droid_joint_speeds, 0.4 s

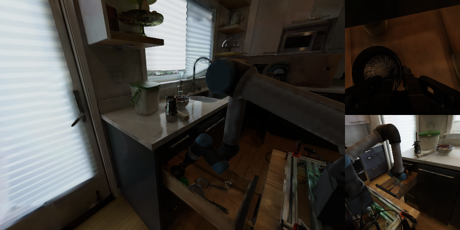R joints -188 -18 108 -207 -86 4, 619 68 -254, 46 0 -89, -17 -98 -9, 7. Camera 231 582 351, 63 -69 -36, -74 -67 -2

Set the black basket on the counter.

[-0.12, -0.17, 0.24, 0.03, -0.03, 0.02, 1.00]
